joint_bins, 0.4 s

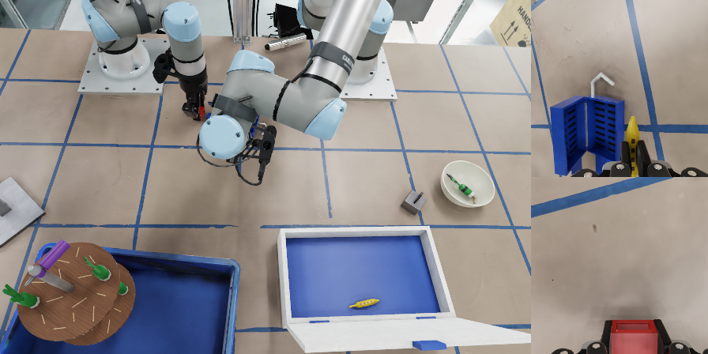R joints 116 -98 149 -142 -90 131, 202 -124 20, 0 0 -100, -97 26 0, 39. L joints -116 -118 -92 -95 80 -100, 336 2 82, -59 11 -80, 77 -21 -60, 10. Camera 878 10 813, -50 6 -86, 2 100 6

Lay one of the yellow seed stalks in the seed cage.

128 128 128 128 128 128 0 127 128 127 128 128 127 0
